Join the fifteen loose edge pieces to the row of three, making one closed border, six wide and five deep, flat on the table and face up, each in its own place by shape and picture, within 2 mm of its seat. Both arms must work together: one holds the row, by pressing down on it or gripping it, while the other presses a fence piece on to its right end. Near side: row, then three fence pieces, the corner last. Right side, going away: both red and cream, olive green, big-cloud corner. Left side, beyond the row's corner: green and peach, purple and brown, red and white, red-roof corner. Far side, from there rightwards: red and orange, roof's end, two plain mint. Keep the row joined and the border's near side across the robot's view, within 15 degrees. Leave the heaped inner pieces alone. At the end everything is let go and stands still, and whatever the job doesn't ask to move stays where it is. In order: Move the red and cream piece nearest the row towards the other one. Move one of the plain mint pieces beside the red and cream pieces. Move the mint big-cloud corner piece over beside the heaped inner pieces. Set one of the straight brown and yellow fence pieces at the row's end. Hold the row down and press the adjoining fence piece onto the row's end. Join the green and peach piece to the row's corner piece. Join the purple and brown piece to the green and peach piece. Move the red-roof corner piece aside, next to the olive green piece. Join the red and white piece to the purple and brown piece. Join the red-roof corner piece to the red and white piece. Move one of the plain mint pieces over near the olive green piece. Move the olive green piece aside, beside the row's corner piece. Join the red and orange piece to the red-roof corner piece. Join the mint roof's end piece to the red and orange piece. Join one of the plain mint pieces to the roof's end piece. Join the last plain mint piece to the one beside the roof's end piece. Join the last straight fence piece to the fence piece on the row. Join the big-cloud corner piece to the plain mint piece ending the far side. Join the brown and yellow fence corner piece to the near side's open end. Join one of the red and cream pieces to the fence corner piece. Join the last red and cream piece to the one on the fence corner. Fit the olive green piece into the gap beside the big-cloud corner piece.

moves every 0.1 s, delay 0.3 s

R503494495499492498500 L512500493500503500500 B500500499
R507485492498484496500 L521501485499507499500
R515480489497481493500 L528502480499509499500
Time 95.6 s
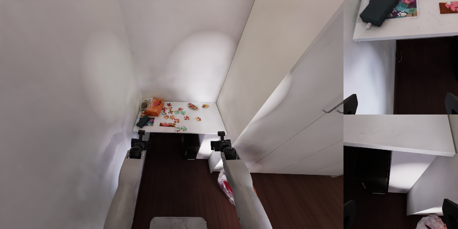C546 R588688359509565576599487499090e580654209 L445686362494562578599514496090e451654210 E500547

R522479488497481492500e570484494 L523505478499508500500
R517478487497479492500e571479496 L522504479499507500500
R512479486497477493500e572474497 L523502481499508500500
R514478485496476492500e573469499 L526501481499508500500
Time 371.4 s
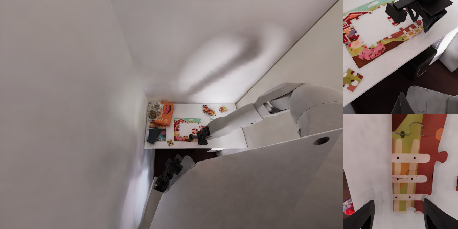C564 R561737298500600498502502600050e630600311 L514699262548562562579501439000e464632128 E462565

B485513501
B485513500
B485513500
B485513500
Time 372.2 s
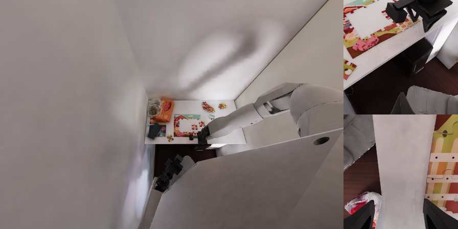C564 R561738304500600498502502600050e630601317 L514700268547562562579501439000e465633133 E462565

B486513500
B485513500
B485513500
B485513500
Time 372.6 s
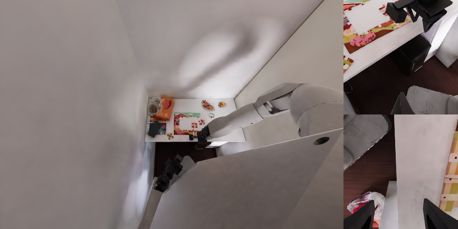C564 R562736302500600498502502600050e631599315 L515698266547562562579501439000e466631131 E462565

B485513500
B485513500
B485513500
B485513500
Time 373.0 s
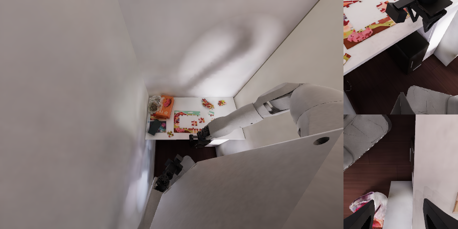C564 R561740297500600498501502600050e630603311 L515702260547562563580501440000e467634125 E462565

B486513500
B486513500
B486512500
B485512500
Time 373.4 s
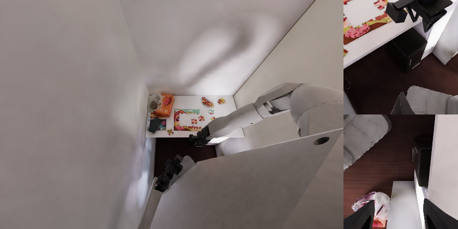C564 R557740300500600498502502600050e627603313 L511702264548562562579501439000e461635130 E462565

B485513500
B489510500
B493507500
B496504500
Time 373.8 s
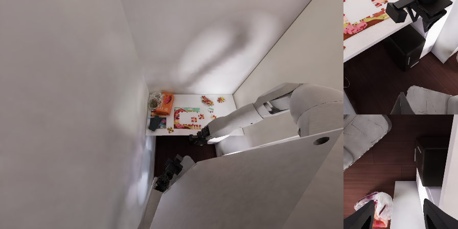C565 R562741299500600498502502600050e631604313 L516703263547562563579501439000e466636128 E462565

hold
hold
hold
hold
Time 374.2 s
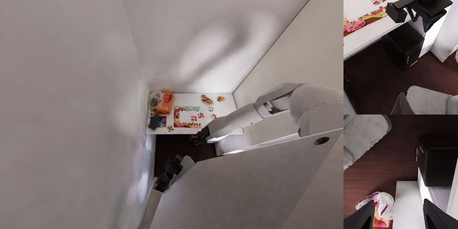C564 R556739300500600498502502600050e626602313 L510701263548562562579501439000e460634129 E462565

R505493513500501500516
R510488525500503500516
R514488538501504499509
R514491543502504500500
R512494540502503500500
